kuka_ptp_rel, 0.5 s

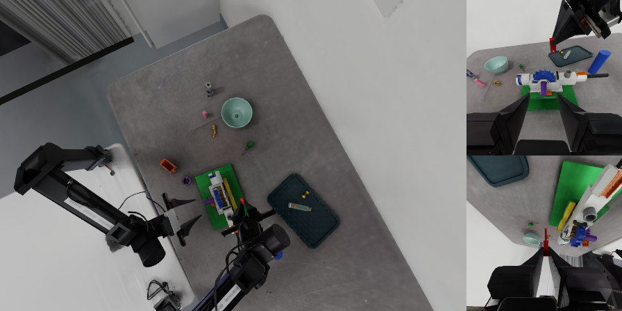R joints 14 108 100 -55 -36 112, 410 -92 192, 19 62 -76, -98 4 -22, 8. L joints -73 101 71 -28 -54 -47, 259 -38 155, 86 -5 -51, -11 -99 -9, 49. Camera 413 -17 936, 5 10 -99, 88 -47 0

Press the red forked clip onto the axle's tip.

R: PTP_REL {A1 2.40, A2 -1.61, A3 -5.32, A4 3.77, A5 -4.48, A6 9.67}
R: GRIP(0.0)
L: PTP_REL {A1 0.00, A2 0.00, A3 -0.04, A4 0.05, A5 0.00, A6 0.00}
L: GRIP(49.7)
